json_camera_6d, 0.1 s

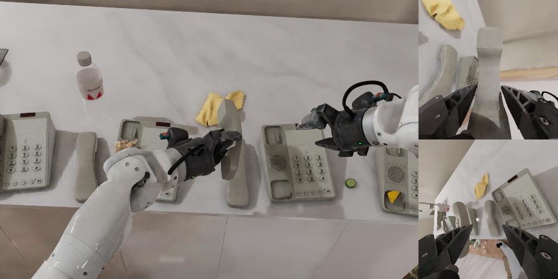R 214 -10 856, -54 10 83, 72 57 40, 56. L 57 15 885, 77 -25 58, 35 -60 -72, 45. Camera 862, 5 -63 -77
{"right": {"position": [0.214, -0.010, 0.856], "rotation": [0.432, -0.818, 0.381, 0.719, 0.567, 0.402], "gripper": 0.056}, "left": {"position": [0.057, 0.015, 0.885], "rotation": [-0.530, -0.759, 0.379, 0.349, -0.602, -0.718], "gripper": 0.045}}

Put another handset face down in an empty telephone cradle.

{"right": {"position": [0.193, -0.023, 0.840], "rotation": [0.410, -0.820, 0.400, 0.655, 0.569, 0.497], "gripper": 0.056}, "left": {"position": [0.063, 0.009, 0.873], "rotation": [-0.548, -0.717, 0.430, 0.226, -0.622, -0.750], "gripper": 0.000}}
